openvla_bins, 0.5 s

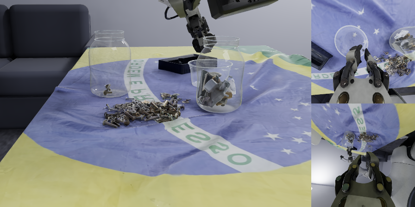R 37 -132 506, -1 58 82, -93 29 -21, 13. L 133 -145 1001, 40 89 22, -9 28 -96, 6. Camera 266, 0 -96 -29

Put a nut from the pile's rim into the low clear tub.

128 128 128 128 128 128 32 146 149 156 117 81 104 0
